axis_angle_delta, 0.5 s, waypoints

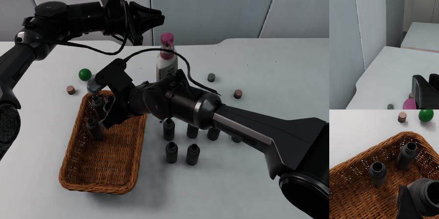R 360 132 168, 40 57 -72, 79 -61 -4, 30. L 496 22 317, 36 -90 -22, -93 -37 0, 9. Camera 3 2 696, 55 1 -84, 0 -100 -1

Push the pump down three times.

right position: 4.0 3.5 -7.5; rotation: 0.01 -0.71 -0.71 2.9; gripper: 2.0
left position: -0.1 0.0 0.2; rotation: -0.56 -0.47 -0.68 0.3; gripper: 0.9
